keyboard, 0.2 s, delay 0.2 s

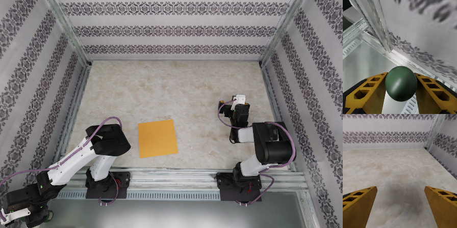R 316 852 533, 11 37 92, 99 -1 -11, 93. L -540 814 9, -58 72 -38, -54 0 84, 45. Camera 931, -1 88 48, 100 1 0

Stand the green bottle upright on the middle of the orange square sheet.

L> d2 r26 w10 e2 x20
